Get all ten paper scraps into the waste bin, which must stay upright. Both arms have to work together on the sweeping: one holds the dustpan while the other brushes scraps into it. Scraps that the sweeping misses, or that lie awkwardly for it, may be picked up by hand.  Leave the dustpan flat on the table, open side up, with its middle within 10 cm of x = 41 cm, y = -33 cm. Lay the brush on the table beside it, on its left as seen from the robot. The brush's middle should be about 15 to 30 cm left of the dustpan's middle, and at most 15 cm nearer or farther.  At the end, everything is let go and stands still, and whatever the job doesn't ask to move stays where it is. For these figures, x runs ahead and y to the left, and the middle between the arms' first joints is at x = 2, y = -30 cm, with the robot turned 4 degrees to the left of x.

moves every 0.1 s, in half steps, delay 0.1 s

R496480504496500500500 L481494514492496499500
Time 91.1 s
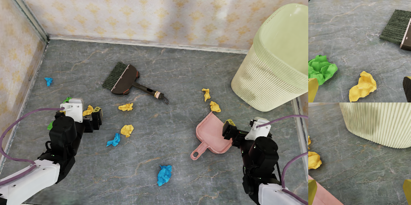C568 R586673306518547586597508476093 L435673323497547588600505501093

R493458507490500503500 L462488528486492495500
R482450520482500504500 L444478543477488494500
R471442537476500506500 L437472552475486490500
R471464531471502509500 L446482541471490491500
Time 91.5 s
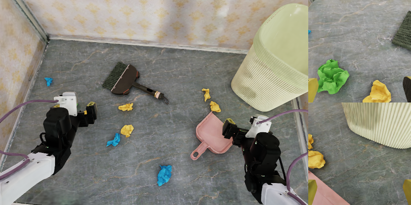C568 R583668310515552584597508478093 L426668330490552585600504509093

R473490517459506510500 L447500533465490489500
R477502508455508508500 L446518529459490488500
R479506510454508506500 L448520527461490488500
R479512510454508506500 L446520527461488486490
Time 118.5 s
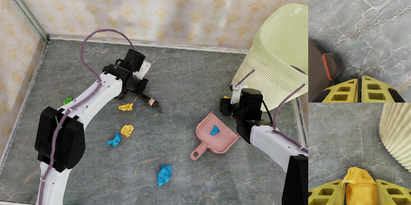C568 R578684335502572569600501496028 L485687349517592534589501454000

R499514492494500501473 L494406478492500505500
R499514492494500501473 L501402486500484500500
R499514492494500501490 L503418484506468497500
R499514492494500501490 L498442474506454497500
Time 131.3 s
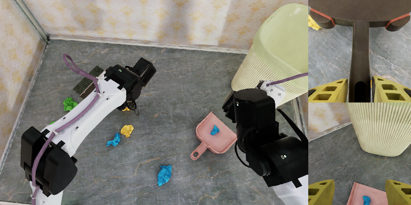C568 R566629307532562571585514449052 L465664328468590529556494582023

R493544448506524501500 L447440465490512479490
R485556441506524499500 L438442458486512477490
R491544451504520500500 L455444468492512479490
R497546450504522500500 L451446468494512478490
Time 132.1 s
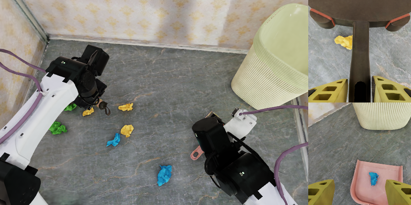C568 R554644296534564569578522442052 L443657322482597518556495583023

R499566448499524492500 L471470473489512473490
R494578440497522492500 L474476474487514469490
R503568445497520490500 L480476476489512473490
R515556448497520488500 L488480483487510471490
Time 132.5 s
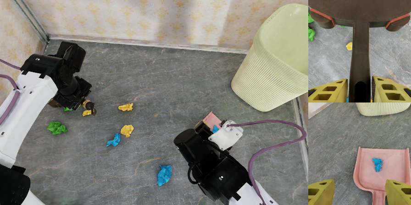C568 R547653292535565567574525437052 L436657320491599511556496583023

R520546452499518486500 L503484492487512471490
R520546452497516484500 L510488499487512469490
R526542453494514482500 L512494501489510471490
R530534459496512480500 L512496495490508475490
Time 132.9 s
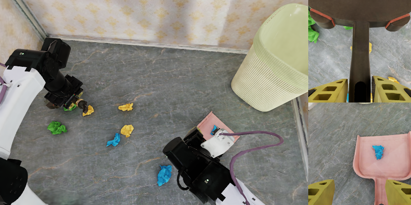C568 R543658289535566566569529434052 L433658321500600505557495582023

R535530461496512478500 L515494493492508481490
R537528462496510476500 L518492494496508482490
R537526462494508476500 L520496494499506484490
R537524462494508476500 L516498495499506486490
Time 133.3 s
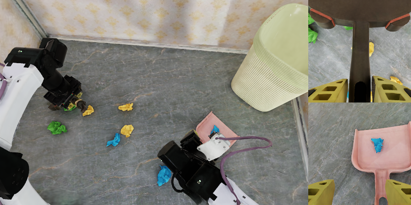C568 R542661288536567565567531432052 L433660321504600502557496582023

R537524462494508476500 L514504495499504486490
R539522464494506474500 L514504495499504488490
R541516468496506474500 L514504497499504488490
R545512470496504474500 L516502495499504488490
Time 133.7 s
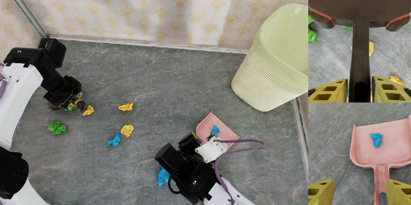C568 R540662287536567565566531431052 L433660321505600502558496582023

R546510472495504472500 L516502495499504488490
R546510472493504472500 L516502495499504488490
R544508472496504474500 L516502495499504488490
R544508472496504474500 L516502495499504488490
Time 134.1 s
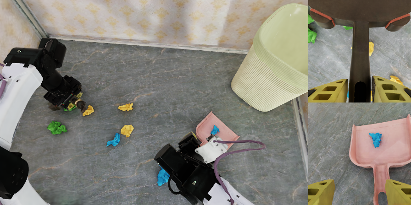C568 R541663286536567565565531431052 L433660321505600502558496582023

R544508472496504474500 L516502495499504488490
R544508472495502472500 L516500495499502490490
R544508472493502472500 L514498497499502492490
R544508472493502472500 L514496497499502492490
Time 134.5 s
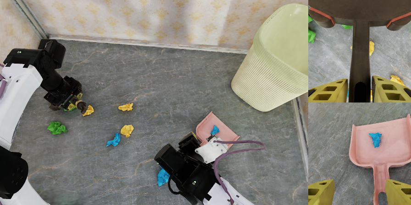C568 R541663286536567565565531431052 L433661320507600501558495581023

R544508474493502472500 L514496497499502492490
R544508474493502472500 L514496497499502492490
R544508474493502472500 L514496497499502492490
R544508474494502474500 L514496497499502492490
R544508474493502472500 L514496497499502492490
R540508474496502474500 L512496497499502494490
R536506477496502476500 L512496497499502494490
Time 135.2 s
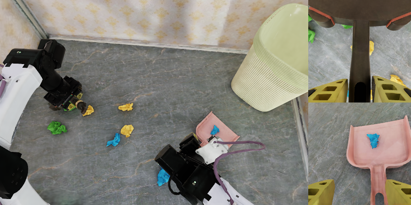C568 R542663286538567564566529431052 L433661320508600501558494581023

R534506479496502478500 L510496497
R534506479496502480500 L508496497
R534506479494502480500 L508496497
R534506479494502480500 L508496497
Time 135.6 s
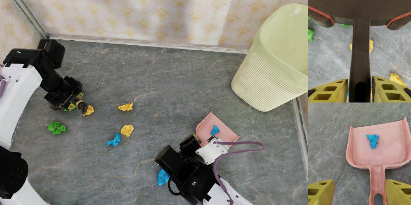C568 R542663286538566564566529431052 L434661320509600501558494581023

R534504479496502480500 L506496497
R534504479496502480500 L504498498
R534506479496502480500
R534504479496502480500
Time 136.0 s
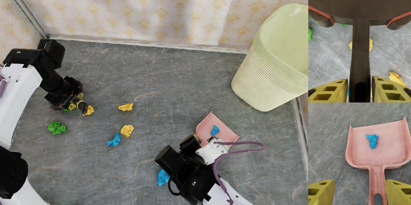C568 R542663285538567564566529431052 L434661320510600501558493581023

R532504481496502480500
R532504481496502480500
R532504481496502480500
R532518479492502477509 L511490489496502498490
R532534479487504471509 L524482482491502495490
R532554479481504466512 L541476468487502493490
R532564479478504462507 L556474459485502493490
R531556483481504464500 L566476450487500495490
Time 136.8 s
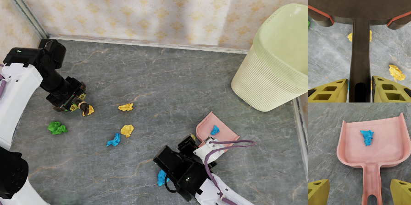C568 R543672284545568558568517428067 L440659317515599497560493579023

R527546489483502465500 L569476447492496497490
R522520494489502473500 L548478457494492501490
R520506494494502478500 L548476453496492500490
R522498494499502484500 L548476453496490502490
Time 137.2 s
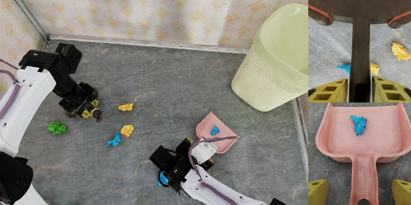C568 R544680284551568553568506427067 L451658311520598491562494579023

R523496492499502484500 L533478463498490504490
R523494492499502484500 L541478462500490504490
R521494492499500484500 L542478460501490506490
R521492492501500486500 L531480469503490506490
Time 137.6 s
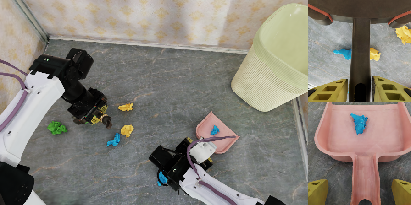C568 R544681284551568552568505427067 L460657303523596487561496579023

R521490492501500486500 L541478468502490504490
R521490492501500486500 L543478468502488504490
R521490492501500486500 L530480477505488506490
R521490492501500486460 L534480477507490505490
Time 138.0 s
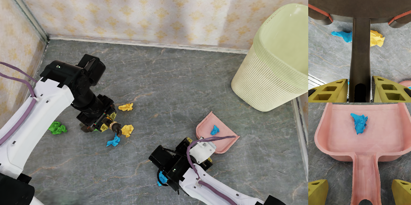C568 R544681284551568553568505427067 L469655297525595484560498580023

R521490492501500486460 L530480481507490505490
R521490492501500486460 L525482488509490505490
R523490490501500484471 L523482492511490505490
R521492490499502486476 L512476499517490512490
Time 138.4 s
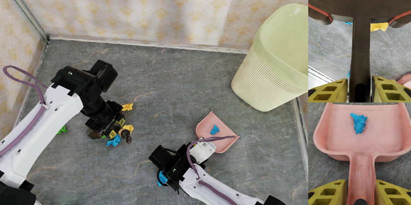C568 R544680284551567553568505427025 L475654292526595481560499580023

R521494490499502486476 L506468503524490520490
R519470490497502488476 L506456503533492531490
R519446490497500488490 L501444508542492540490
R517418492497498490490 L492442517544492540490
